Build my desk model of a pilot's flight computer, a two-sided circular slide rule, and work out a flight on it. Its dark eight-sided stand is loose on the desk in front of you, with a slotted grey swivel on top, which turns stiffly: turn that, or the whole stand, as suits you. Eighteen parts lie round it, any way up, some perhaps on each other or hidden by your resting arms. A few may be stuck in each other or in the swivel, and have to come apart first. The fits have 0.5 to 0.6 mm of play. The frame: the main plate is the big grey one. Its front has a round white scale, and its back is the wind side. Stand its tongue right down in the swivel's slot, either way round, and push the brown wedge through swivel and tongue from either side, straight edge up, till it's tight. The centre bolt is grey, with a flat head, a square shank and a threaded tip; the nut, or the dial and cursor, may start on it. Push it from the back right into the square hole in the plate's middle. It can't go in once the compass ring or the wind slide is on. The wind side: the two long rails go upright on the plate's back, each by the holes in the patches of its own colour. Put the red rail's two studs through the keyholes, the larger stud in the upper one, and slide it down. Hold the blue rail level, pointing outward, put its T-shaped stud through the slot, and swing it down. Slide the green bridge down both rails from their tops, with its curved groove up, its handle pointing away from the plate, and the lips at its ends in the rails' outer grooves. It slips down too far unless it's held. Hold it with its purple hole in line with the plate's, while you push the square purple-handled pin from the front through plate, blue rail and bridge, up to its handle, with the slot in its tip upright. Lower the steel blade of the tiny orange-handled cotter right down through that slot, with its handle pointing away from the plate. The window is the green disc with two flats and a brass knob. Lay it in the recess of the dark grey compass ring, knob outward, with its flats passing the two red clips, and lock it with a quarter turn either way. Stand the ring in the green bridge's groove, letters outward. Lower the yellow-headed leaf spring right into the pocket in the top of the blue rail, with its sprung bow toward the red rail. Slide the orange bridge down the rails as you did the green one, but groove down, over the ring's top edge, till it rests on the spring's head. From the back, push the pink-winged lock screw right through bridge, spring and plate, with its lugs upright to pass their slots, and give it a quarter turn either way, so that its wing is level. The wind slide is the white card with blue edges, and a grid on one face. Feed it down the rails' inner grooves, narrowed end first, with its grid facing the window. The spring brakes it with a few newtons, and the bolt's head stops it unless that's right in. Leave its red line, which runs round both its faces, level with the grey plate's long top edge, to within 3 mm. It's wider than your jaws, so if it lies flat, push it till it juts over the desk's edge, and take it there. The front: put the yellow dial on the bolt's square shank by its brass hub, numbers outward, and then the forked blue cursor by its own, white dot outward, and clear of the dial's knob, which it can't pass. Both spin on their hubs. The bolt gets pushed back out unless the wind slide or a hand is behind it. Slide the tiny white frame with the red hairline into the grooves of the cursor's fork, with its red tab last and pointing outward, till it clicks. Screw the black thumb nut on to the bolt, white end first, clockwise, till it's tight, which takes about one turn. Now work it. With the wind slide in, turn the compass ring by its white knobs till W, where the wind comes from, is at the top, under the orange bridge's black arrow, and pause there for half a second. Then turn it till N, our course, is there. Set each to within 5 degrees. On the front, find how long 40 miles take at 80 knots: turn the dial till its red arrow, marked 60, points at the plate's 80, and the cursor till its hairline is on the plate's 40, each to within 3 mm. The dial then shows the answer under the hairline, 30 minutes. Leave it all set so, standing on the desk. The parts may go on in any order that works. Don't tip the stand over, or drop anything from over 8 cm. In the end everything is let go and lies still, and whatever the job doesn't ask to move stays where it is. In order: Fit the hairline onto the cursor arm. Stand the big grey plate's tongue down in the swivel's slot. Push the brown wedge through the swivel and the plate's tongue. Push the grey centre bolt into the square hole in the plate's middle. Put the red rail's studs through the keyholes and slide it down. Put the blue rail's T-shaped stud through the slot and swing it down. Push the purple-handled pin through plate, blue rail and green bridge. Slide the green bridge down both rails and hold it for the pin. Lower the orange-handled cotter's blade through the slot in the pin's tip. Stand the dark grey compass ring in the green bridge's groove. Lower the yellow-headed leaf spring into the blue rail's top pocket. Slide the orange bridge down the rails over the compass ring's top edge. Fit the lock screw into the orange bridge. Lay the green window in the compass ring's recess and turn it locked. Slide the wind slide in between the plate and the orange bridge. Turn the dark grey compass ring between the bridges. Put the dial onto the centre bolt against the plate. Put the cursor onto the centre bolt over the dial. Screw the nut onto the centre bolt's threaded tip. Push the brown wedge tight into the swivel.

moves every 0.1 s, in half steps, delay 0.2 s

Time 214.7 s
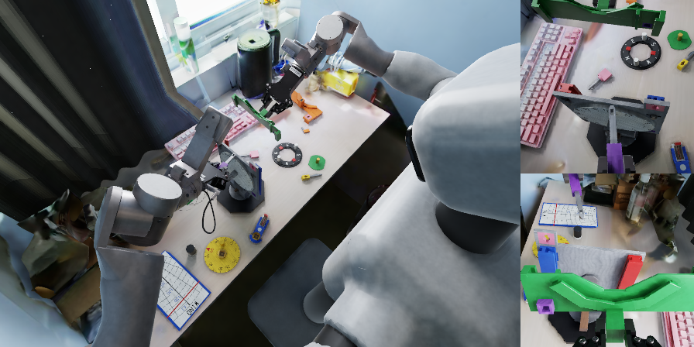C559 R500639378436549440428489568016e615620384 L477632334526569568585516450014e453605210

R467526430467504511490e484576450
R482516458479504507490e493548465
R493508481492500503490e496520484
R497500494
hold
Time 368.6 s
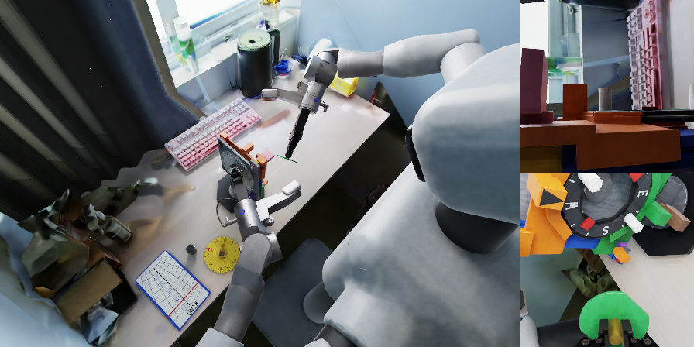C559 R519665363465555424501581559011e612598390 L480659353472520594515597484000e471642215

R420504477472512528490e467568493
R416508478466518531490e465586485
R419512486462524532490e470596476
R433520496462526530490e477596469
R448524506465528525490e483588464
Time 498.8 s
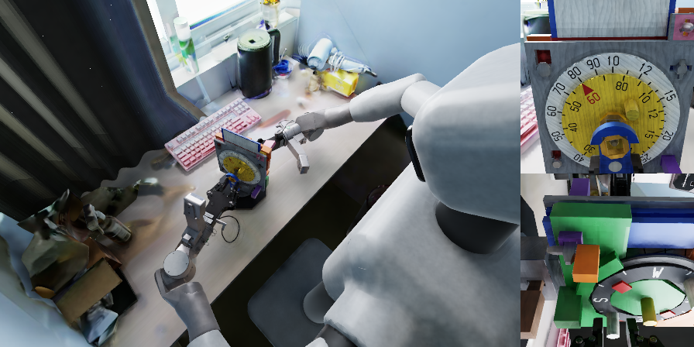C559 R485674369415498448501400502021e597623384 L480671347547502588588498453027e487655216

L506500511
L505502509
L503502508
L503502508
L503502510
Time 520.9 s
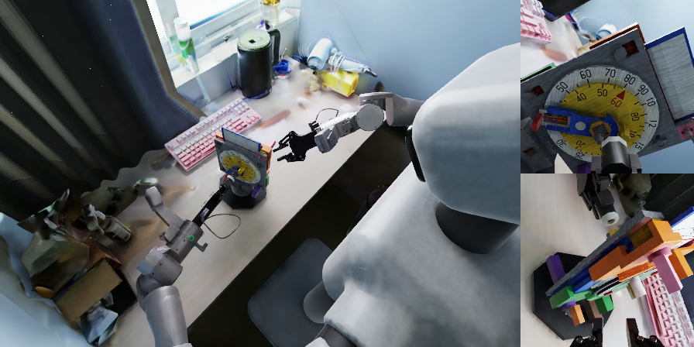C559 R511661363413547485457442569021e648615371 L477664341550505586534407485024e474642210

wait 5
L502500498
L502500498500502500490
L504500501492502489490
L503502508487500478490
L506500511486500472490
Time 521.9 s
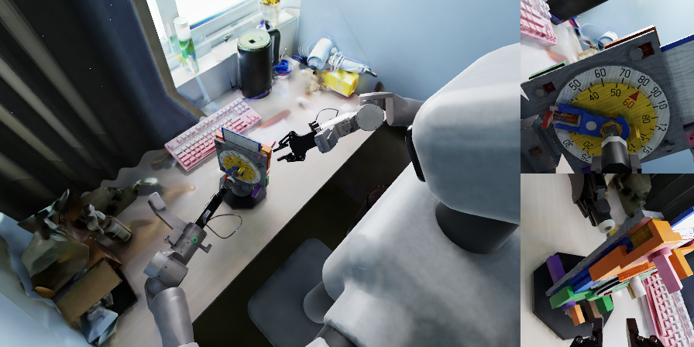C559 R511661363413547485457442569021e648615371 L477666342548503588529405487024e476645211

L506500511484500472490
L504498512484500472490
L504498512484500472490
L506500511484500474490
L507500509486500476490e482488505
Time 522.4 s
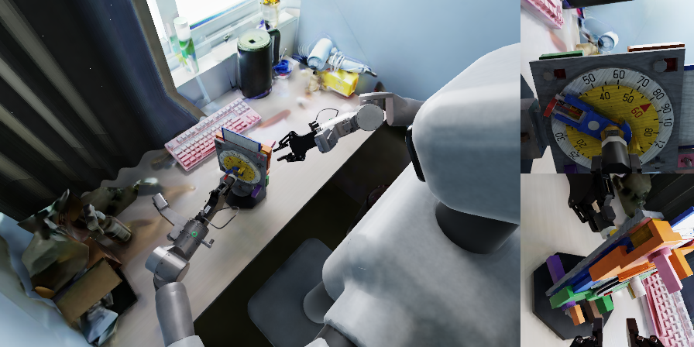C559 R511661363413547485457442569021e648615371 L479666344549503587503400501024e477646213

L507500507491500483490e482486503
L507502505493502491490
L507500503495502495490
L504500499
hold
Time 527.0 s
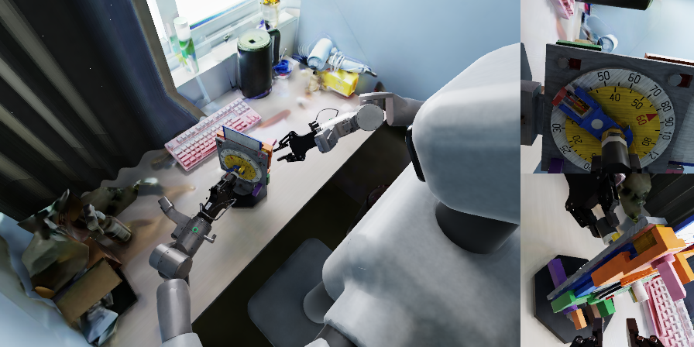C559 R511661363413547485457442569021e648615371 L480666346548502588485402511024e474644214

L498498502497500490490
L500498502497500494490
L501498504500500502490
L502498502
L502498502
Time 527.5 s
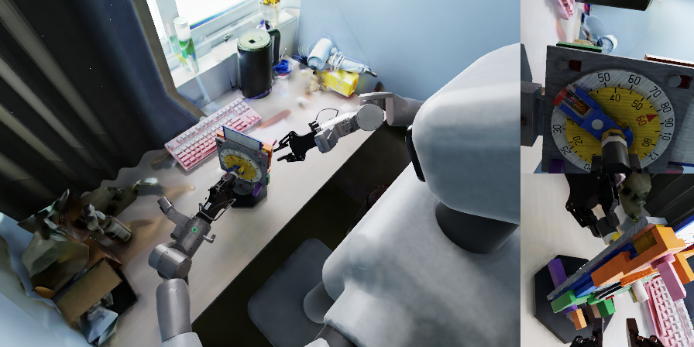C559 R511661363413547485457442569021e648615371 L480666346548502588485402511024e474644214

L503498504
L503498504
L505498505
L505498507
L505498507
L505498505
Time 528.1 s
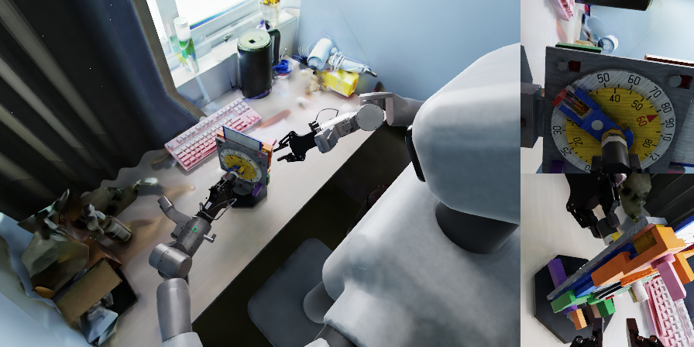C559 R511661363413547485457442569021e648615371 L480666347548502588485402511024e474645214

L505500503
L503500504
L503500504
L505500503
L505500503
L505500503
L505498503
L505498503
L505498503
L503500504
L503500504
L505500503522502539490
L503500504539502573490
L505498503530502554490
L504496501535502560490
L504496501546504578490
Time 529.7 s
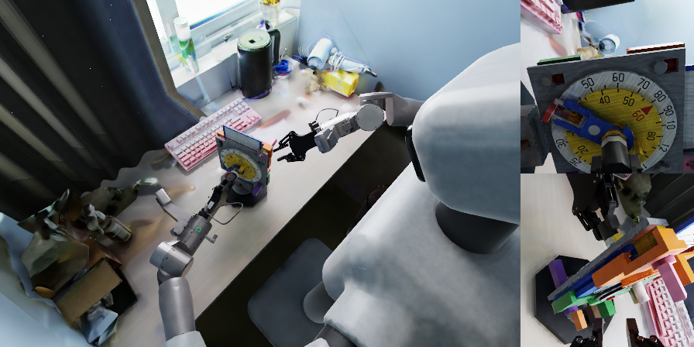C559 R511661363413547485457442569021e648615371 L480667347548503588514401496024e475646214

L504498499547504586490
L504498499547502586490
L504496499549504586490
L504498499549504586490
L502498502547504586490
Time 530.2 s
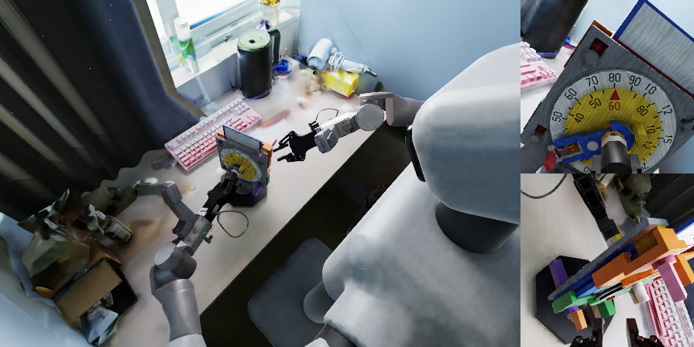C559 R511661363413547485457442569021e648615371 L480667348547503588575447461024e474645213

L504496501547504586490
L502496502549502586490
L504496501549502586490
L505498503549504586490
L505496503549504586490
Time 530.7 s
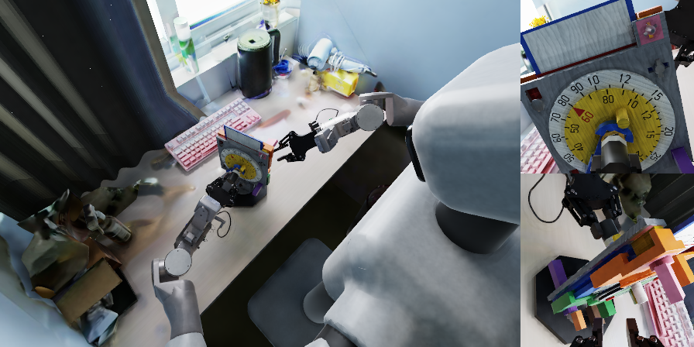C559 R511661363413547485457442569021e648615371 L480667348547503588581538455024e474645214

L502496502549504584490
L502496502549504586490e544540522
L502496502552504589490e542536522
L504498499557504597490e522520515
L504498499562504608490e501502506
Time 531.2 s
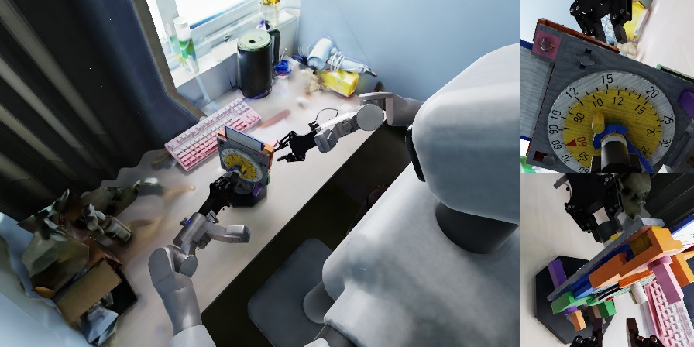C559 R511661363413547485457442569021e648615371 L480667348548503588525595482024e478650218

L508498497566506620490
L512498496570510629490
L517498491570512633490
L517500489545510584490
L511500492512506527490
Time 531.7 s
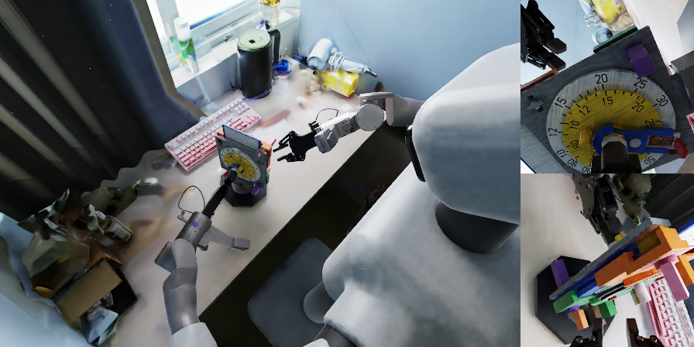C559 R511661363413547485457442569021e648615371 L479666350545502589449583524024e478650219

L506500499
L506500499
L506502499
L506502499
L504502499
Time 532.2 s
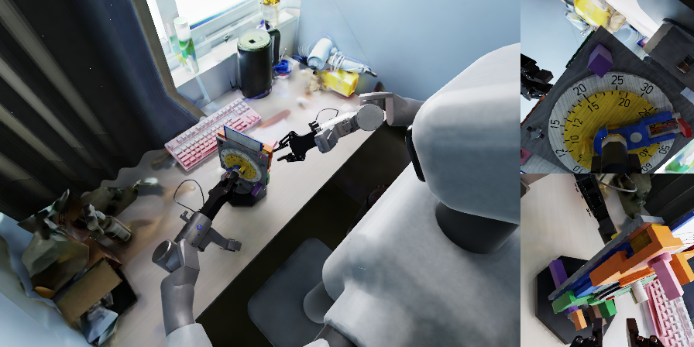C559 R511661363413547485457442569021e648615371 L480666349547502588432564535024e476648218

L504502499
L506502499
L506502499
L504502499
L504502499
L506502499
L506502499500502500517
L504502499500502500517
L504502499500502500514
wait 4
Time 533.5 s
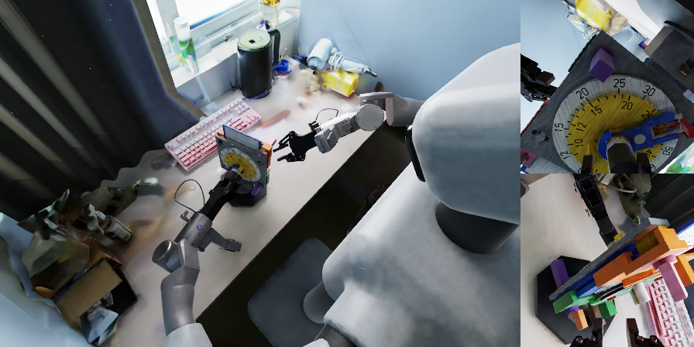C559 R511661363413547485457442569021e648615371 L481666349548503588432564535040e476648219

L502500500478498461500
L500500500458498419500
L502500498452498410500
L498502500450498410500e512508500
L500500498450498410500e501500496
L502504498448500409500
L503506495443500401500
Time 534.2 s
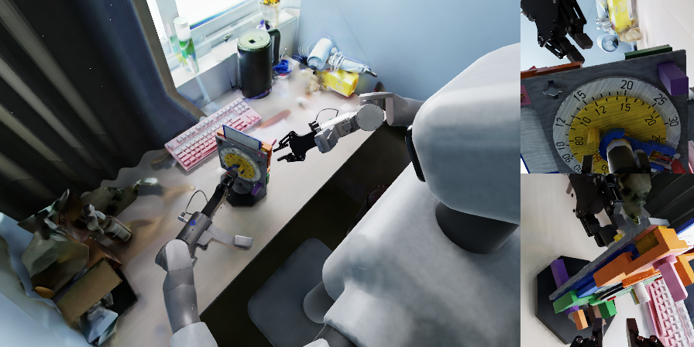C559 R511661363413547485457442569021e648615371 L481666349548501588493600503040e479650219

L507506493437500390500e461462482
L509506493432502381500e459458480
L513508490428504369500e461460482
L517508489425504361500e469464482
L518506487422506356500e477472483
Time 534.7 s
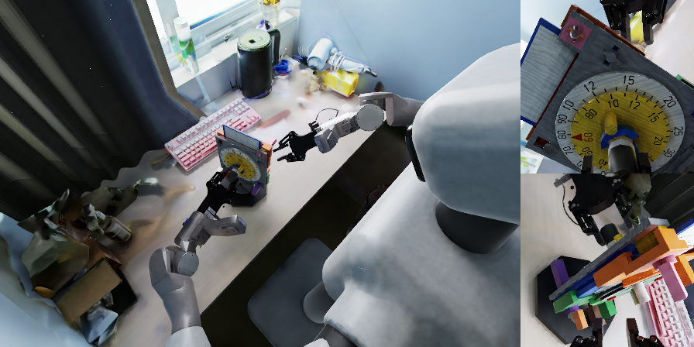C559 R511661363413547485457442569021e648615371 L479665350545501589556577471040e475646217

L522502487424506356500e484478486
L522498487429506359500e490486489
L521494489434504368500
L515496492441502385500
L505496495450502406500
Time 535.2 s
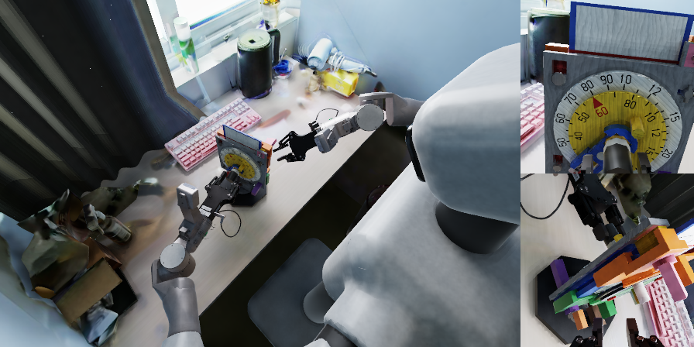C559 R511661363413547485457442569021e648615371 L480667349546502589585472456040e471642214

L500500498451500412500
L498498500451498412500
L500498500450498410500
L500500498474498449500
L500500498495500491500
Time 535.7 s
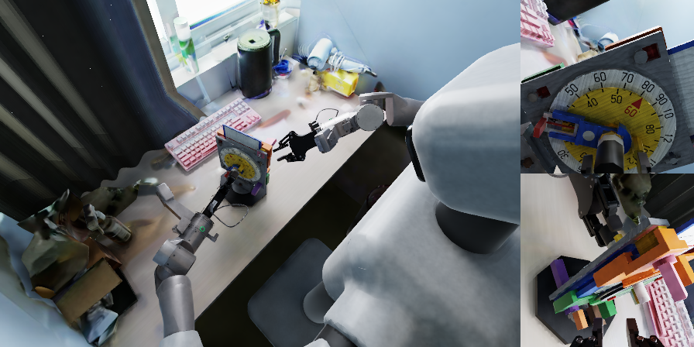C559 R511661363413547485457442569021e648615371 L481666349548502588521403491040e472643215

hold
hold
hold
hold
hold
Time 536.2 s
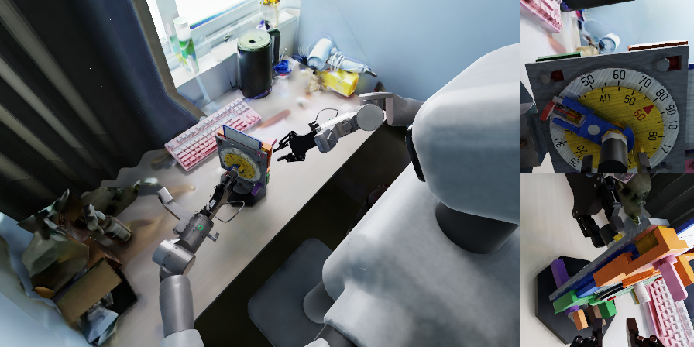C559 R511661363413547485457442569021e648615371 L481667349548503588509400498040e473644215

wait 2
L498500502
L495500505
L493502505500502500500
L495502505
L499502504500502500460
L502502502500502500460
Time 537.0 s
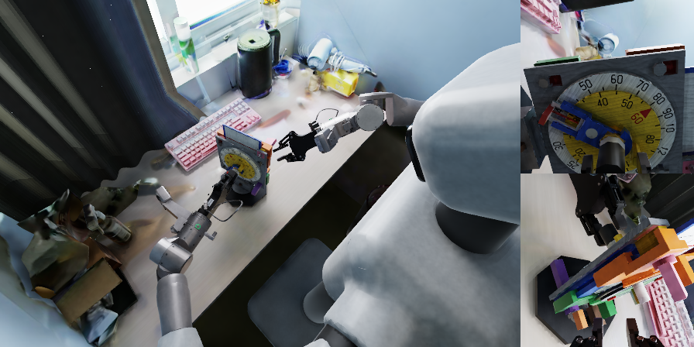C559 R511661363413547485457442569021e648615371 L480666349549503587509400498040e472644216

L502502502500502500474
L502502502502500498476
L502502502502500498476
L502502500500500500476
L504502499
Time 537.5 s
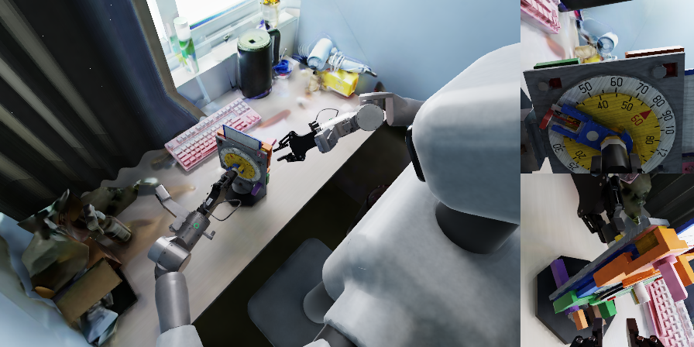C559 R511661363413547485457442569021e648615371 L479666349549502587509400498025e472644217

hold
hold
hold
L502502502522502539490
L502502502544502578490
L502500500552502589490
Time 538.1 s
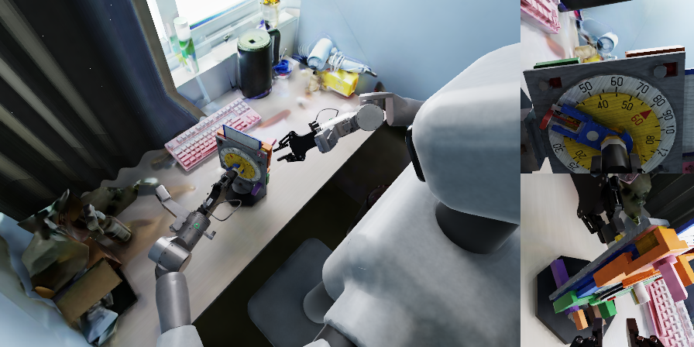C559 R511661363413547485457442569021e648615371 L480666349549502587515401494025e472644217

L504502499551504587490
L502502500551504587490
L502502500549502588490
L502502500549502588490
L502502500551502587490
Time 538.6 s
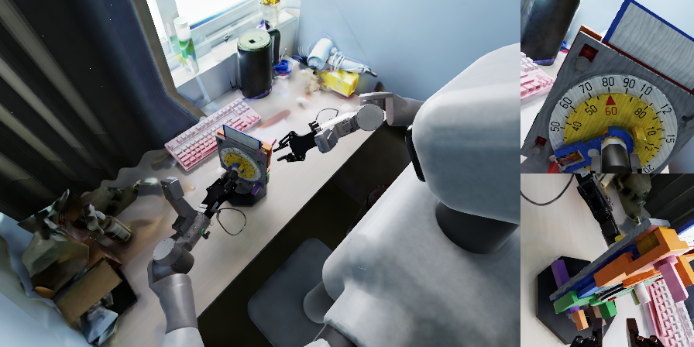C559 R511661363413547485457442569021e648615371 L480666350549502587582465454024e472643216

L500502500551502587490
L500500502549504588490
L498500502549504588490
L498500502551502587490
L498498502551502585490
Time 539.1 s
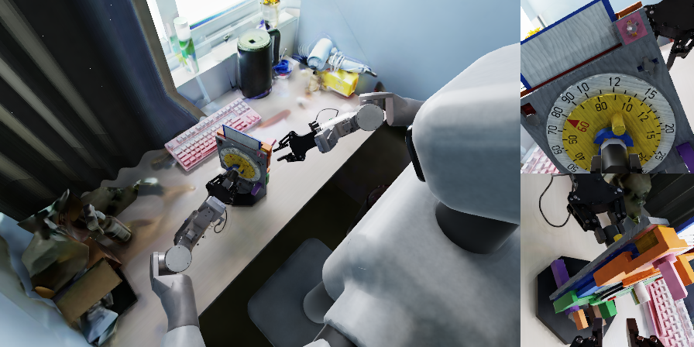C559 R511661363413547485457442569021e648615371 L480666350550503587574551456024e472644217

L498498502554502589490
L498498502556502595490e539536520
L498498500562504602490e522522515
L500498498546504576490e512512510
L502498498529504548490
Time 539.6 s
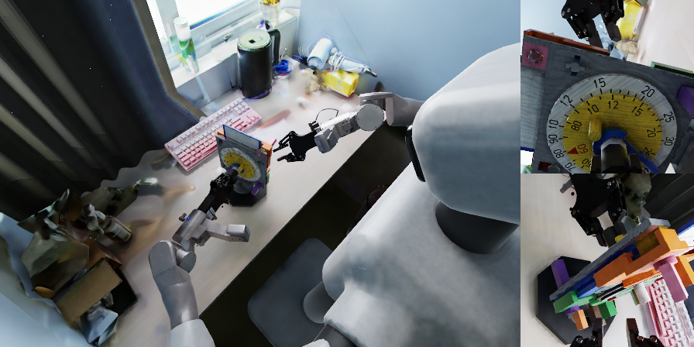C559 R511661363413547485457442569021e648615371 L480667350549503587517598486024e477650220

L500498498513502520490
hold
hold
hold
L498500500516500524490
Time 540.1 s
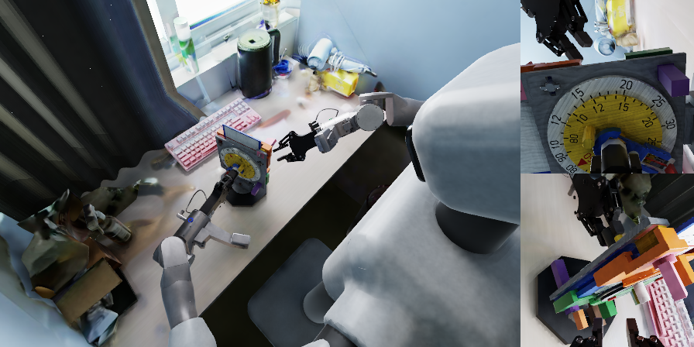C559 R511661363413547485457442569021e648615371 L481667350550503587490600502024e478650221

L498500500529500548490
L498498500517500530490
L500498500503500508490
hold
hold
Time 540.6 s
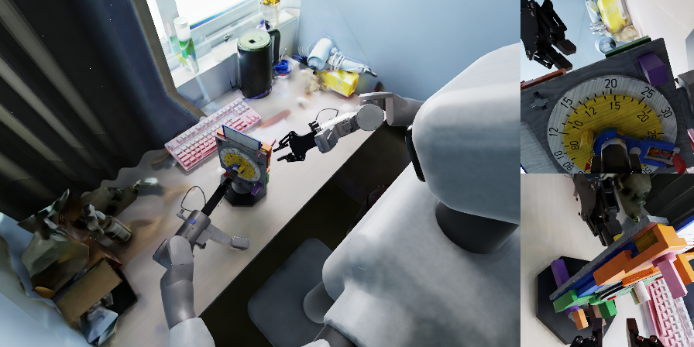C559 R511661363413547485457442569021e648615371 L480667350549503587470594514024e477650221

L500498502514502526490
L498500502528502550490
L498500500519500532490
L496502501503500508490
hold
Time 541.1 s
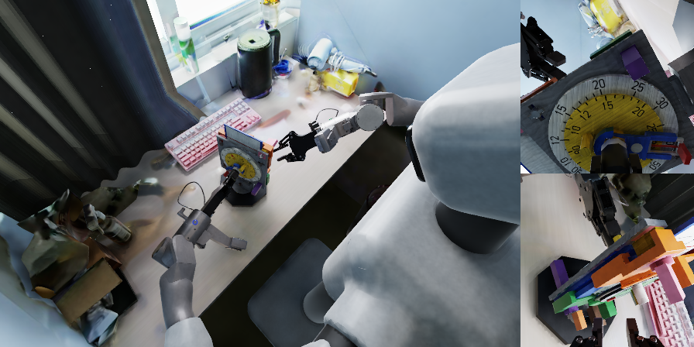C559 R511661363413547485457442569021e648615371 L481666350550502587452584526025e476649221

hold
hold
hold
L498502500514500526490
L498502500528500550490
L498502500519500532490
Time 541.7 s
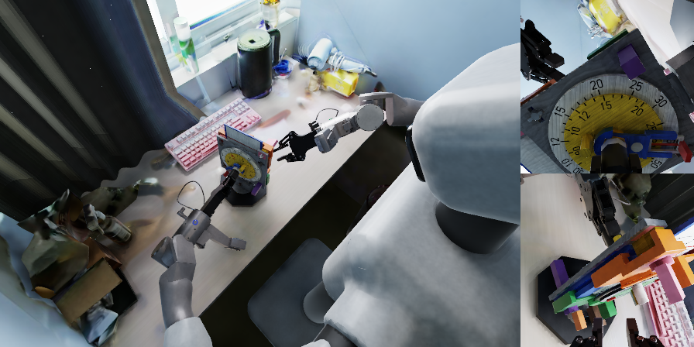C559 R511661363413547485457442569021e648615371 L481666350550502587448581528025e475648221

L500502500503500508490
hold
hold
hold
hold
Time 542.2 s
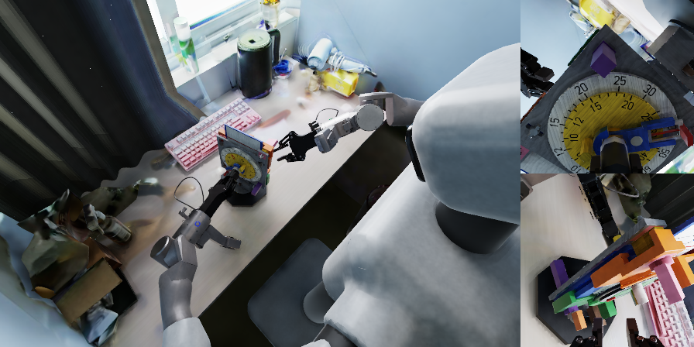C559 R511661363413547485457442569021e648615371 L480666350550502587435567535026e474648221

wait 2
L500502500
L500500500
L500500500500500500514
L500500500500500500512
L500498500500500500509
L502496500
L504496499
L504494499
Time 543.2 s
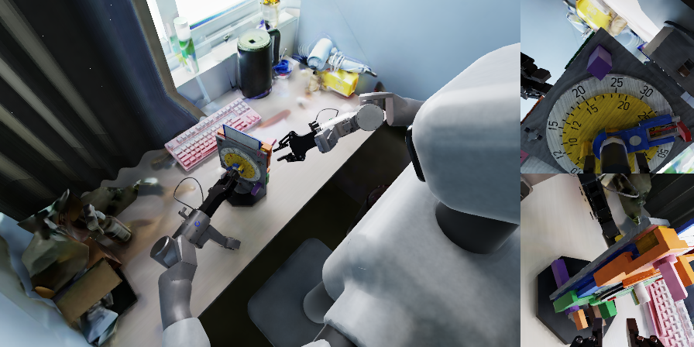C559 R511661363413547485457442569021e648615371 L480667350549504587434567534036e474647220

L504494499
L501496496
L499496490
L493494479
L488492471
L494492471502500498490
L502488473502500498490
L509488476494498489493
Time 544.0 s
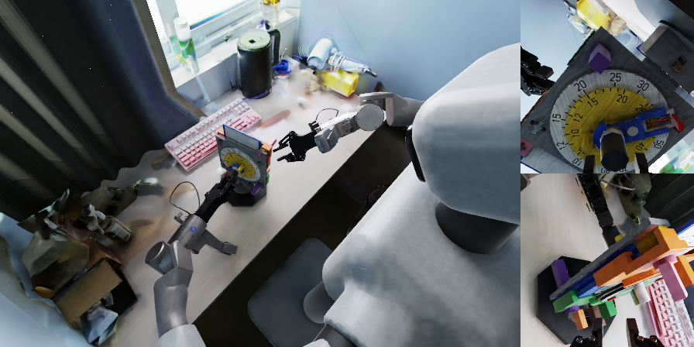C559 R511661363413547485457442569021e648615371 L478666346549504587434567534034e474646217

L507490479487494482500
L508496483482492474500
L506498487481490470500
L507500491481490470500
L507502493481490470500e505490479
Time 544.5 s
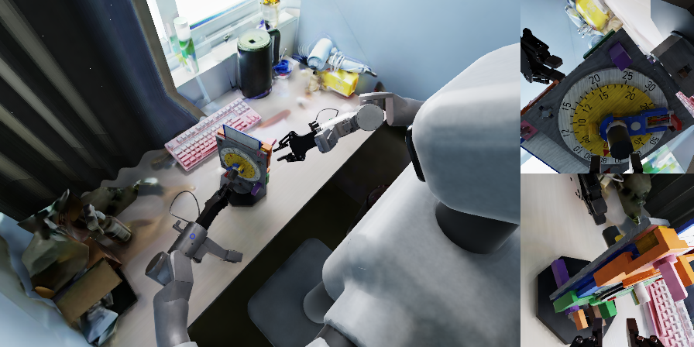C559 R511661363413547485457442569021e648615371 L478666341544507589443580522026e475644210

L505504493481490468500e503490481
L507508493481492468500
L507506493483492468500
L503504495483492468500
L503506495483492468500
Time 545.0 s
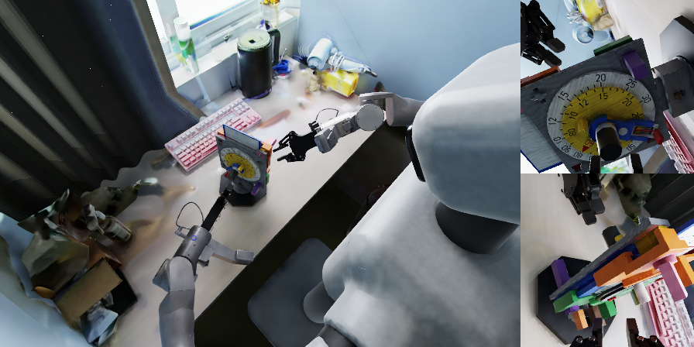C559 R511661363413547485457442569021e648615371 L478668340538513592467594501026e477643205

L504504497483490468500
L506506497483490468500
L506506497485492468500
L502506500485492468500
L502506500483492468500
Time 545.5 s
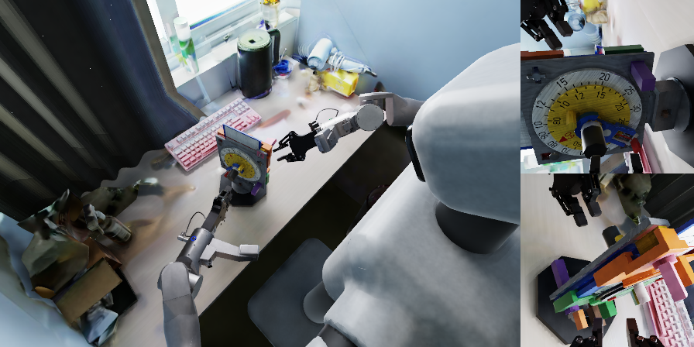C559 R511661363413547485457442569021e648615371 L478670339534518592496598482026e480643203

L502506500483492468500
L504508499485492466500
L504508501485492466500
L504510501483492466500
L503508504485494468500
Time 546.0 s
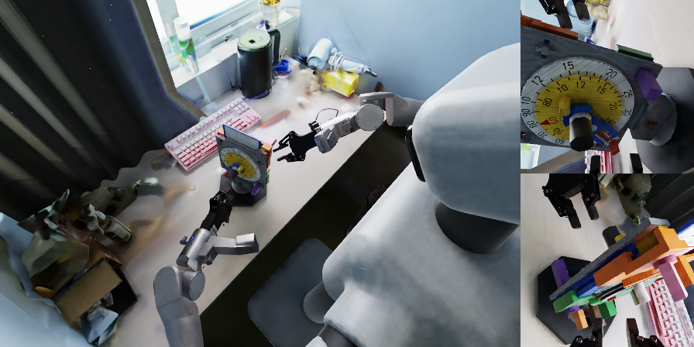C559 R511661363413547485457442569021e648615371 L478673338533523591527591467026e479642202

L503506504485494468500
L499508504483492466500e489494506
L501508504483494466500
L501508506485494468500
L499508508485494468500
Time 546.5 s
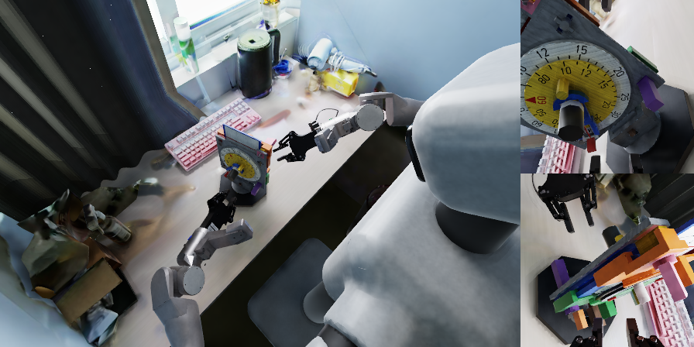C559 R511661363413547485457442569021e648615371 L478676339536527589555571456026e478642203

L501508510483494466500
L499508510483494466500
L500508512485494466500
L500510514485494466500
L500510516483494466500
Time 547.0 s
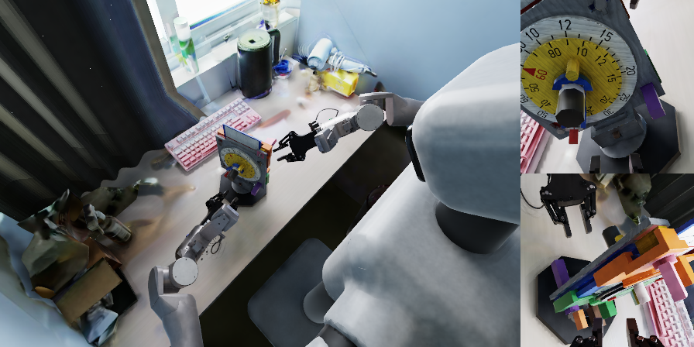C559 R511661363413547485457442569021e648615371 L478679340540530586575544450026e477642206

L501510518483494468500
L501512520485496468500
L501516522485496468500
L502518526489496477500
L504516526494498485500
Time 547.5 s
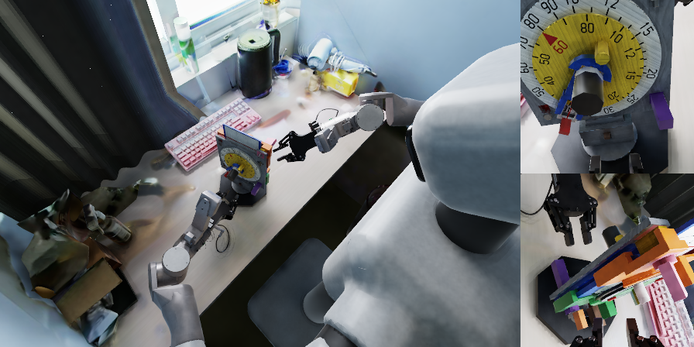C559 R511661363413547485457442569021e648615371 L479683343546530583585511449026e476646212

L506516525497498490500
L505518523
L507520523
L507520523
L507520523
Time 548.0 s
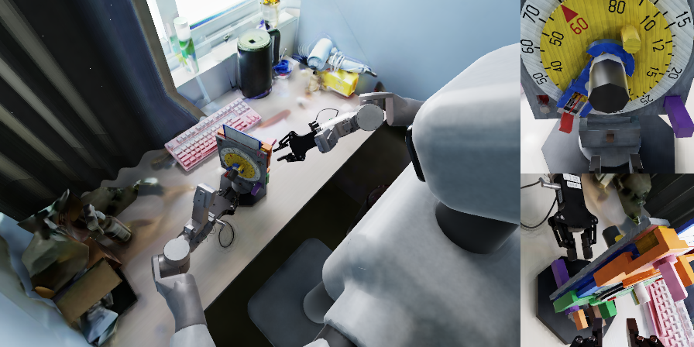C559 R511661363413547485457442569021e648615371 L480688348548530582586500449026e477649218

L507518521
L506510515
L506504515
L506504515
L509504517
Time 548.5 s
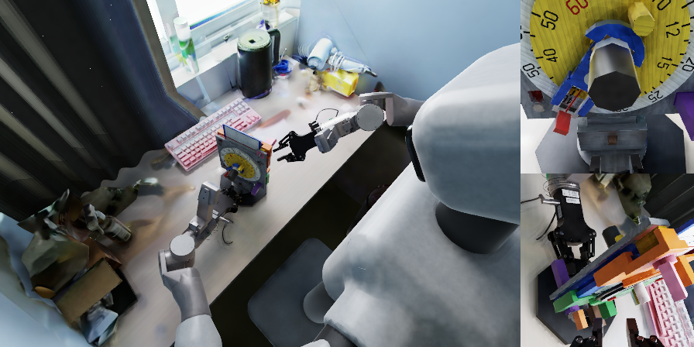C559 R511661363413547485457442569021e648615371 L481692352548530582586500449026e478651222

L506502513
L506498513
L506498515
L506498513
L503500510
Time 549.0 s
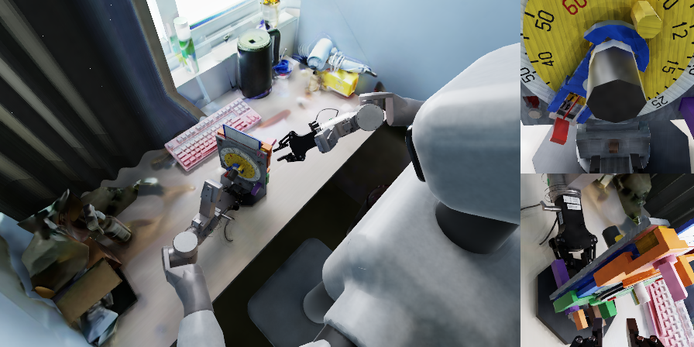C559 R511661363413547485457442569021e648615371 L482693354548530582586500449026e479652224

L503500508
L503500508
L501498506
L501498506
L501498504
